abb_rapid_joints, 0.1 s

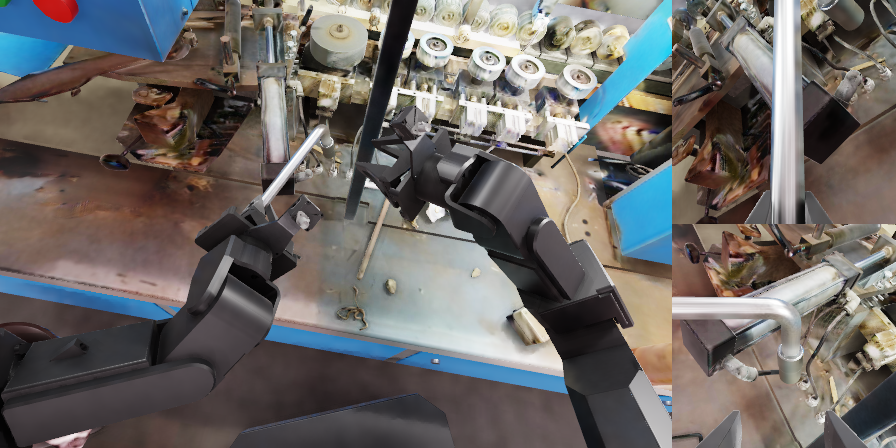R joints -56 25 37 -111 -44 -5 72, 507 -50 378, 72 54 -44, 67 -70 24, 37. L joints 90 -41 -100 127 36 43 -63, 470 105 341, 89 -21 -41, -44 -63 -63, 14. Camera 230 88 766, 42 -16 -89, -18 -98 9
T_ROB_R: MoveAbsJ [-56.2,25.0,37.3,-111.1,-44.4,-5.0,72.1], vmax, fine, tool0;
T_ROB_R: g_MoveTo 37.0;
T_ROB_L: MoveAbsJ [89.6,-41.0,-99.9,126.9,35.5,42.9,-63.2], vmax, fine, tool0;
T_ROB_L: g_MoveTo 13.6;

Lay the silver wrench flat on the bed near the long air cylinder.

T_ROB_R: MoveAbsJ [-57.8,24.9,39.8,-108.9,-44.6,-5.5,70.3], vmax, fine, tool0;
T_ROB_R: g_MoveTo 38.2;
T_ROB_L: g_MoveTo 0.0;
